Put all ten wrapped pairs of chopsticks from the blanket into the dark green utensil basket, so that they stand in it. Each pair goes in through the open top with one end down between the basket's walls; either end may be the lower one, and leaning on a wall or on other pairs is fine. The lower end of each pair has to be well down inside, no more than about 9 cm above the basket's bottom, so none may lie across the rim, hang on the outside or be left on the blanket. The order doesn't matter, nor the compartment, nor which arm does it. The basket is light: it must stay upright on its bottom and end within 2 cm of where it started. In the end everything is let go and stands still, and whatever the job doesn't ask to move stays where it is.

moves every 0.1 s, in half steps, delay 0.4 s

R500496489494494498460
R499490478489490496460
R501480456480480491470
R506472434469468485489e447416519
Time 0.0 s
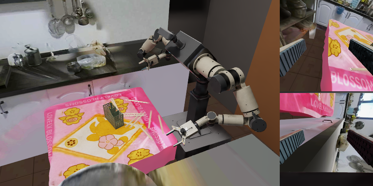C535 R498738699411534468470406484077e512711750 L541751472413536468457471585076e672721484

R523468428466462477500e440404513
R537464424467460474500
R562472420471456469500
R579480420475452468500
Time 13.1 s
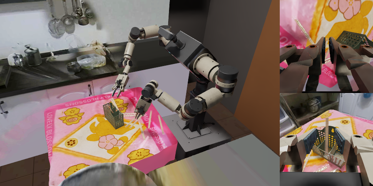C535 R450732568466545417410508542035e485658686 L493747523469594517408466518007e563694474

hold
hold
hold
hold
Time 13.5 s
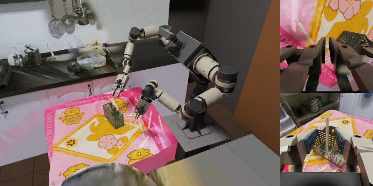C535 R451732569467545417409509541035e484658687 L492745523468594515409465522007e563694474

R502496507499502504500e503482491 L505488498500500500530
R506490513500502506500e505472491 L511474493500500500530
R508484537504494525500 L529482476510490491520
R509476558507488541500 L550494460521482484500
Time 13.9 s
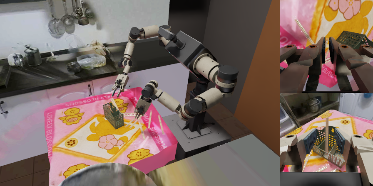C535 R451732570466545417409509541035e484658687 L492745523468594515409465522007e563694474

R501488568521480556500 L549552458528474480500
R493498569530472570500 L542608458532468475500
R488504564534470571500 L538612465528470476500
R485510560535468570500 L528598474524474481500
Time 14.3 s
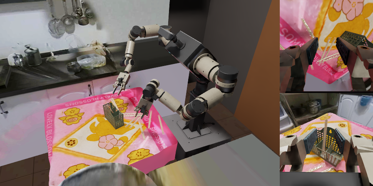C535 R452729575462540417408495539035e485651686 L497742520472594519406469516036e566694471

R485516554538466566500 L521568484515480488500
R482518551538466566500 L515540493509488493500
R482518551539464565500 L506518496505494498500
R481522548541464563500 L501504498
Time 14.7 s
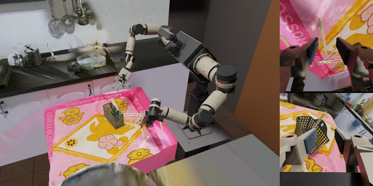C535 R450728590459539417420442512035e487641686 L505761512481592535402484489036e577705465

R480522546539462563500
R482524547539460563500
R482528545542458561500
R481530542543456558500
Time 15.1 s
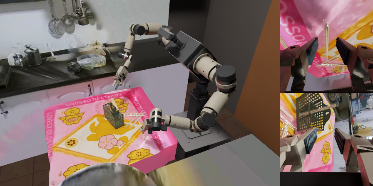C535 R447732602461543419461412472035e489638683 L508769510482590539403490480036e582710465

R481530542542454555500e500502494
R481530542542452555500e499504496
R482530540542448551500
R484534539543446547500
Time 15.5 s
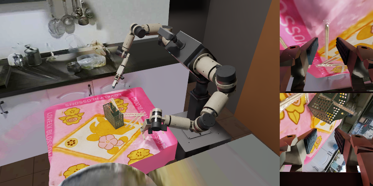C535 R442738612465551422519422441035e490637679 L508769510482590539403490480036e582710465

R484536539544444545500
R485536537544442543500
R487540536544440537500
R489542537544438530500
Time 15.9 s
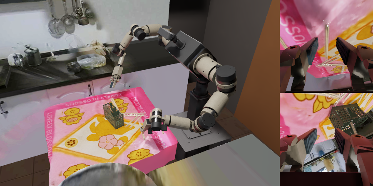C535 R438745621471563428570462439035e491638676 L508769510482590539403490480036e582710465

R494546534546434525500e503534473
R497550533548434519500
R505548523543446509500
R513548517542458500500
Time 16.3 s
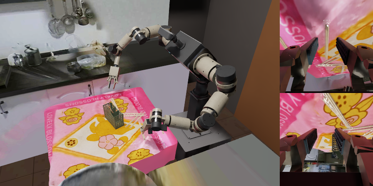C535 R435754630480578441596505474035e492643670 L508769510482590539403490480036e582710465

R511536510530474498500
R512524502518488498500
R508510501507496498500
hold
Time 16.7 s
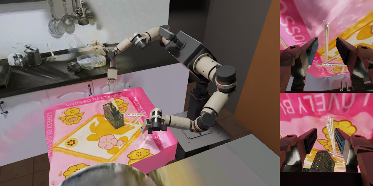C535 R436764636493594466596516524035e494651664 L508769510482590539403490480036e582710465

hold
hold
hold
R499514496500500500491 L498514506
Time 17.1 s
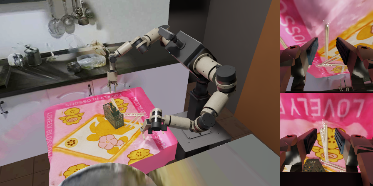C535 R438768637497597477593511534035e495657661 L508769510482590539403490480036e582710465

R499528491502498501491 L495530513
R500540489503498499494 L493542521
R498548487 L491550525498502499500
R500546489 L493544521
R501540492 L494536517
R500528494 L496526511
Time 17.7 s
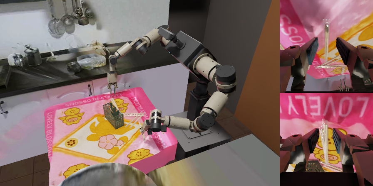C535 R437772635497597478593511535028e494661661 L507773512482590539403489479036e582712467

R501520498 L499518508
R500512500 L501510504500502500472
R500506500 L499504502500502500472
R500502500500500500480 L500500500500500500481e502506507
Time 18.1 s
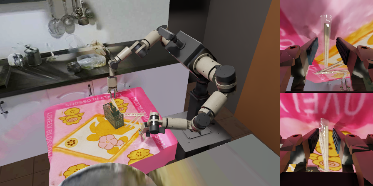C535 R437781633497597478593510535027e492669663 L505782516482591538403490480036e580714471

R500500500500500500480 L503496499
R500500500500500500490
hold
hold
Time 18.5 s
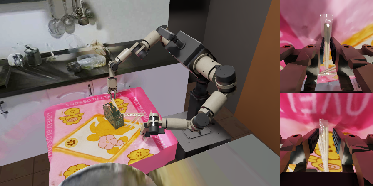C535 R437784633498597478593510535023e492672664 L505783517483591538402490481010e580715472

hold
R503492503496504499500
R506482506495508496500
R514456514488518492500
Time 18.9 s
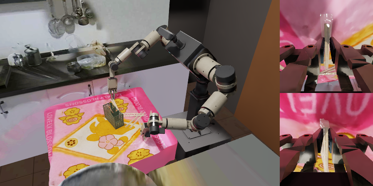C535 R437784633498597478593510535010e492671664 L505783517483591538402490481010e581716473

R520436522479528486500
R519414517476546479500
R523398514471560473500
R521402501471566469500
R518406491474570465500
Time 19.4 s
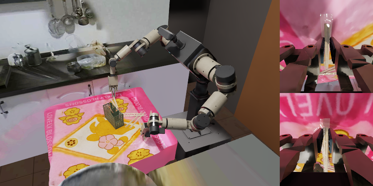C535 R440777636500596471597507524010e492663664 L505783517483591538402490481010e581716473

R512412483475570464500
R509418475475570464500e510438527
R509426469474568459500e513444524
R507428462473566457500
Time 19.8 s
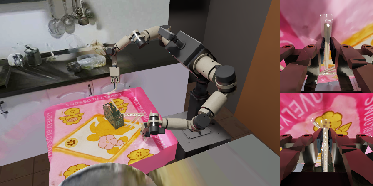C535 R445756637502587450596484477010e492646669 L505783517483591538402490481010e581716473

R503434461475564455500
R503436455474562455500
R502440452472560454500
R501444449470560451500
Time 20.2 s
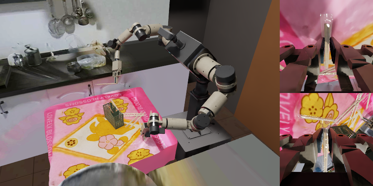C535 R448739631496575434561450439010e494633673 L505783517483591538402490481010e581716473

R498448444469558449500
R497448442468556446500e514472515
R498450440466554446500e510474519
R495450435464552445500
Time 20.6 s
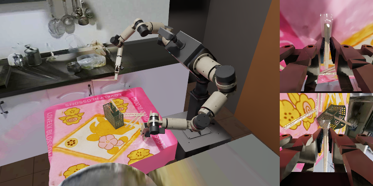C535 R448725621486563424503423436010e498625674 L505783517483591538402490481010e581716473

R494456432464548445500
R493458430462546444500
R489462424461546442500e495500513
R487464421461544442500e490506516
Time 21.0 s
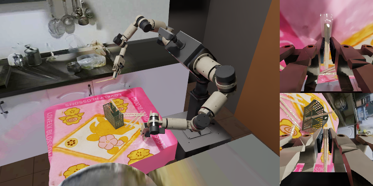C535 R447714608474551418446422469010e502620676 L505783517483591538402490481010e581716473

R482466411461542442500
R478476405461540442500
R477488414470532451500e477542492
R477500422484522462500e474548495
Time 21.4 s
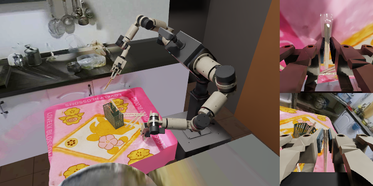C535 R445706594465541416416447509010e503619676 L505783517483591538402490481010e581716473

R483502447491512478500
R491504471497506490500
R496502488
R500500500
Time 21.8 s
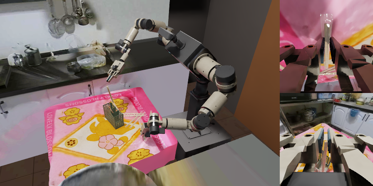C535 R439701572455536419412497547007e500626675 L505783517483591538402490481010e581716473

R500500500
hold
hold
hold
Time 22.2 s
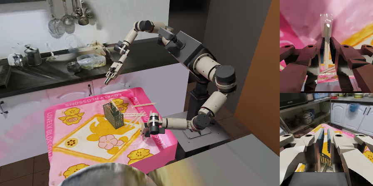C535 R437702567454538420414505551007e498630673 L505783517483591538402490481010e581716473

hold
R507494509504500499530 L497488501499504502500
R513490517507498498530 L494474500499510504500
R540490531523492506519 L482446504492520512500
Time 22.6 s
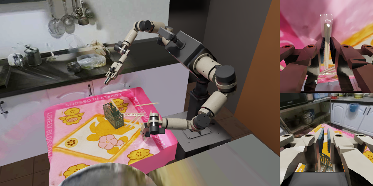C535 R437702567454538420414505551007e498630674 L505783517483591538402490481010e580716473

R564496546538488511500 L472424507487528519500
R584510544552482520500 L461410516481534523500
R598526541561476526500 L451400525475536529500
R600536535563470524500 L445400529470538532500
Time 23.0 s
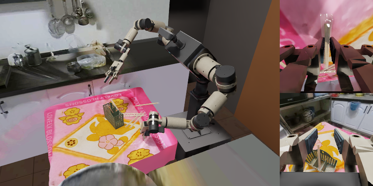C535 R440701570455543422413501550034e499626676 L504778517483591538402487487010e579713472

R597542532564466523500 L444402531468538531500
R596548528562464517500 L442404537464536530500
R596552528560460515500 L440408538460536528500
R597558526560456510500 L437408541458536528500
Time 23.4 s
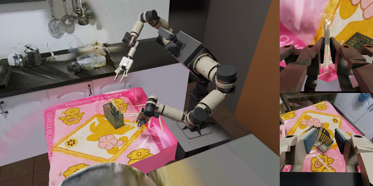C535 R459706580457567439410469529036e509614676 L495758521474592528407468517010e570704473

R595560525559454508500 L436410543457534527500
R595564525554450504500 L434414543455534526500e459446575
R594566527553448500500e473580457 L432416544453532524500e465452581
R589566525547448498500 L431422552454532522500
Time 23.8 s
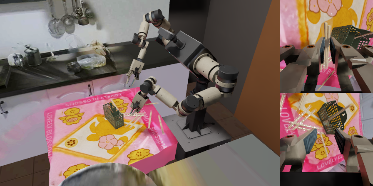C535 R481718588461586466413454482036e517615668 L482738529458590511425459553010e558689480

R590568521539450491500 L426424548452530523500
R582562525533452490500 L429442539457526521500
R581562524529454489500 L432458536464522519500e495494568
R577566529527450488500 L452478523478514515500e500518547
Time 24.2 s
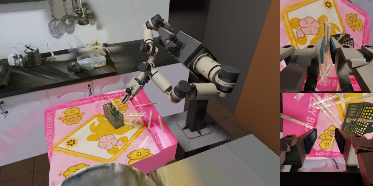C535 R500732595466594492432470433036e517629657 L467719538442581492450472582010e550676496

R580570530524448485500 L473498516490508509500
R571576544517442487500 L488500504496504505500
R500500500500500500500 L500500500500500500500
R500500500500500500500 L500500500500500500500
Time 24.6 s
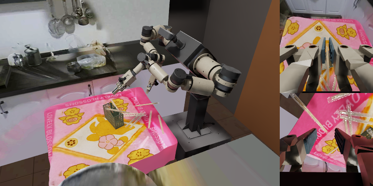C535 R517746601471596505463494407036e510655651 L451707545427566482470493595006e547669510

R530526511503478492500
R508510507501494498500
hold
hold
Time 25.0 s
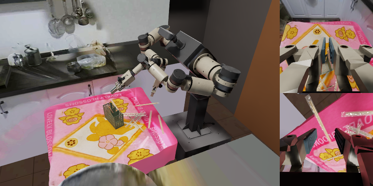C535 R525754605475596508484504401036e510669651 L449707547425564482472495596006e547671512

hold
hold
R506508506503494499500
R513516511503488499500
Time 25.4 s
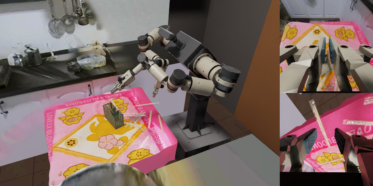C535 R528756606476597507491504401036e509671652 L449707547425563482473495596006e547671512

R522530523501478496500
R529544533502468494500 Le503524510
R523544538497470497500e476544532 Le504528512
R514538539491474497500e468544542 L503504503
R508524526493484495500
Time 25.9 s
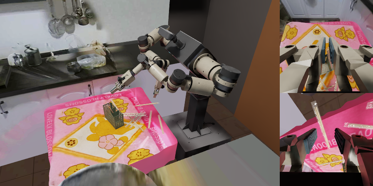C535 R530759608477597506498506400036e508673652 L449707547425563482473495596006e547672512

R499512515496494499500
R500506506
hold
hold
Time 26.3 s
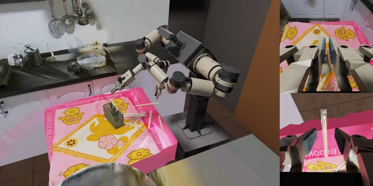C535 R534767616479598498519502402036e503680658 L449707547425563482473495596006e547674513

hold
hold
hold
R500516500 L510492501503498499500
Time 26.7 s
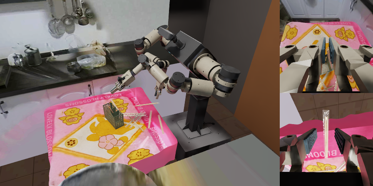C535 R534769617480598496521500402036e502680660 L449707547425563482473495596006e547675513

R500534500 L520482503504496499500
R500548500 L549490500521480495500
R498558499 L574502494536466489500
R496550501e508546513 L579532487548458485500
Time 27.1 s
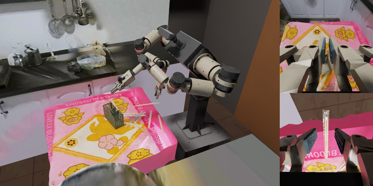C535 R534769617480598496521500402036e502681660 L449707547425564482472495596006e547675513

R496542501e507544515 L579562481555450481500
R501532503 L573578479554444479500
R497518501 L567582479552442478500
R498510499500500500473 L565588478548442477500
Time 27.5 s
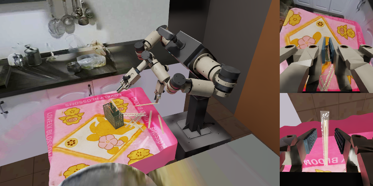C535 R533780616479598496521500402036e503687661 L462707546433572482453478586006e548675511

R500504500500500500473e503520510 L562594475545440475500
R500502500500500500483e502522511 L559598476541438474500
L559600478539438473500e529556472
L556602479535438474500e531554471
